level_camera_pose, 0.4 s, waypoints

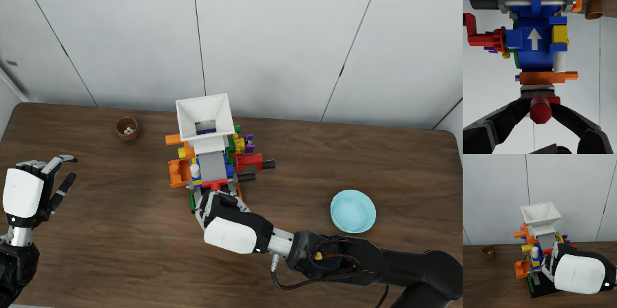R -30 717 263, -20 24 95, -98 -3 -20, 18, tips -2 136 179, -6 172 175, -16 123 108, -30 128 112, -51 130 118. L -350 759 335, 50 59 63, 29 -80 52, 29, tips 46 138 168, 44 184 164, 39 129 100, 54 131 101, 76 130 103. Camera 1005, 0 90 44, 100 0 0
R492679316480524595402497480018t500500500i500500500m500500500r500500500l500500500 L412690334550559563529420552029t500500500i500500500m500500500r500500500l500500500

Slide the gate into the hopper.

R492679319480524595402496480000 L412690334550559563529420552035t500501500
